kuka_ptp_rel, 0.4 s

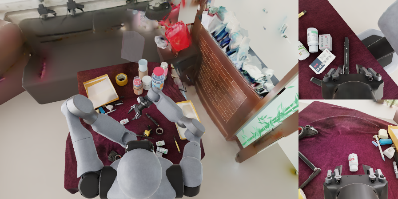R joints -1 74 -31 65 6 -9 -80, 513 98 88, -17 64 -75, 91 40 13, 60. L joints 129 72 -68 -128 -66 25 7, 203 -1 40, -15 -27 -95, -89 46 1, 35. Camera -128 -25 1313, 54 -2 -84, -3 -100 0

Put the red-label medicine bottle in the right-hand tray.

R: PTP_REL {A1 1.04, A2 1.53, A3 -4.94, A4 -2.43, A5 3.30, A6 1.48, A7 3.61}
R: GRIP(59.0)
L: PTP_REL {A1 -8.93, A2 -1.89, A3 -0.77, A4 -3.01, A5 -3.23, A6 -1.40, A7 4.82}
L: GRIP(35.3)
